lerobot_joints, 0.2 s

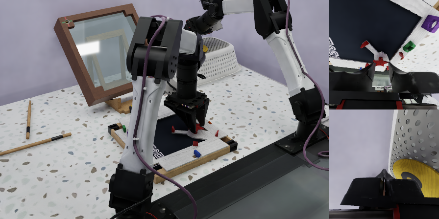R joints -6 134 118 -24 -7 85, 639 -322 144, 77 3 -64, -64 -2 -77, 0. L joints -56 119 94 -64 0 -72, 196 -33 56, 0 -1 -100, 29 -96 1, 41. Camera -515 570 654, 71 -49 -51, -57 -82 0
{"right_j1.pos": -5.7, "right_j2.pos": 133.5, "right_j3.pos": 118.3, "right_j4.pos": -24.1, "right_j5.pos": -7.1, "right_j6.pos": 84.7, "right_grip.pos": 0, "left_j1.pos": -55.8, "left_j2.pos": 119.1, "left_j3.pos": 94.4, "left_j4.pos": -64.5, "left_j5.pos": -0.3, "left_j6.pos": -71.6, "left_grip.pos": 47}

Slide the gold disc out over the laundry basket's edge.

{"right_j1.pos": -5.7, "right_j2.pos": 133.7, "right_j3.pos": 116.8, "right_j4.pos": -21.1, "right_j5.pos": -7.2, "right_j6.pos": 85.0, "right_grip.pos": 0, "left_j1.pos": -56.0, "left_j2.pos": 118.8, "left_j3.pos": 94.9, "left_j4.pos": -65.1, "left_j5.pos": -0.3, "left_j6.pos": -71.3, "left_grip.pos": 0}
